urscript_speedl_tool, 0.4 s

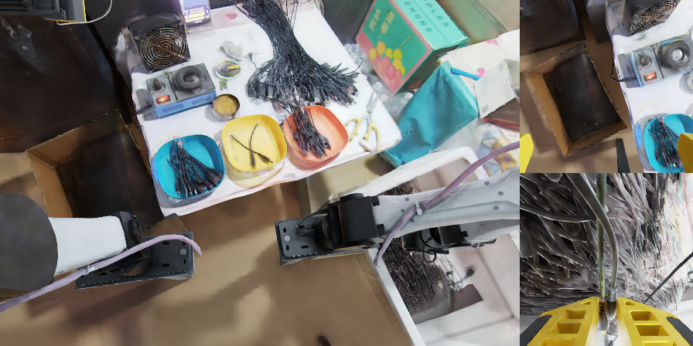R 491 736 120, 25 97 3, 96 -24 -13, 10. L -273 251 318, -9 88 47, 99 3 13, 94. Camera 567, 7 92 40, 100 -8 0

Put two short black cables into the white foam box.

speedl(in_tool([0.000, 0.000, 0.000, 0.00, 0.00, 0.00]), a=5) # right
rq_move(195) # right
speedl(in_tool([0.000, 0.000, 0.000, 0.00, 0.00, 0.00]), a=5) # left
rq_move(0) # left
